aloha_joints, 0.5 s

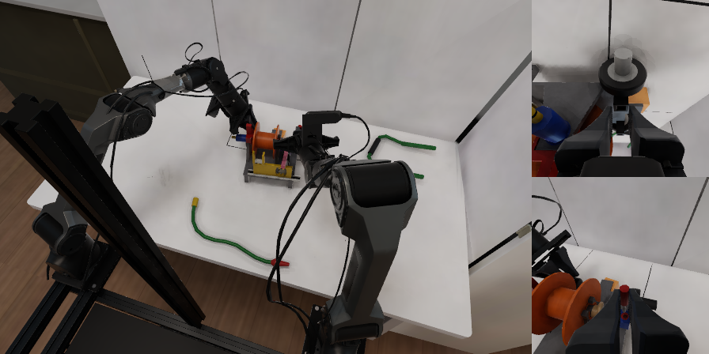R joints 24 105 -46 2 -33 0, 440 -113 164, 85 36 -39, 38 -93 -5, 10. L joints -19 140 -123 -28 64 -106, 484 39 87, 7 -50 -86, 99 13 1, 18. Camera -159 -195 799, 55 16 -82, 29 -96 0
[-0.328, 2.450, -2.148, -0.495, 1.124, -1.852, 0.18, 0.425, 1.826, -0.803, 0.041, -0.581, 0.008, 0.10]

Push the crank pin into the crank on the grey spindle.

[-0.332, 2.456, -2.144, -0.488, 1.117, -1.853, 0.00, 0.424, 1.861, -0.786, 0.042, -0.620, 0.014, 0.00]
